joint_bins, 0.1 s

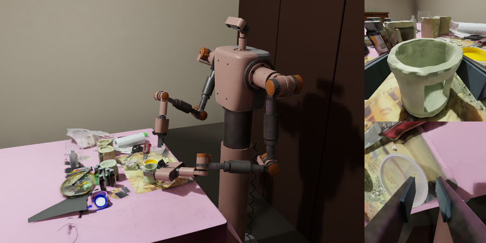R joints 112 -93 -95 -98 15 107 47, 405 -182 38, 19 28 -94, -54 -77 -34, 26. L joints -87 -86 108 -97 -66 36 65, 551 140 60, 62 -76 -21, -77 -64 1, 78. Camera 948 1674 892, -32 -88 -34, -94 34 0

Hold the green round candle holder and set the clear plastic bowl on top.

128 128 128 128 128 128 128 81 128 128 128 128 128 128 128 251
